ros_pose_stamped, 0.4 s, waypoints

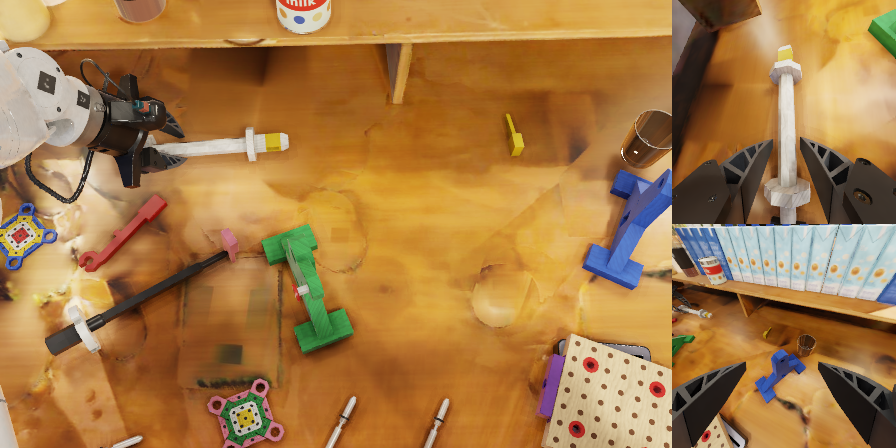R 357 -416 238, 74 31 -60, 37 -93 -3, 89. L 566 250 36, 26 -47 -84, -96 -5 -27, 42. Camera 94 39 784, 42 -1 -91, -4 -100 0
right_pose: {position: {x: 0.3565, y: -0.4163, z: 0.2380}, orientation: {x: -0.878, y: -0.163, z: -0.439, w: 0.098}}
right_gripper: {position: 0.0891}
left_pose: {position: {x: 0.5662, y: 0.2498, z: 0.0357}, orientation: {x: 0.674, y: -0.683, z: 0.270, w: 0.076}}
left_gripper: {position: 0.0424}

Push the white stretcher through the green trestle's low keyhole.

left_pose: {position: {x: 0.5692, y: 0.2447, z: 0.0271}, orientation: {x: 0.674, y: -0.683, z: 0.270, w: 0.077}}
left_gripper: {position: 0.0412}
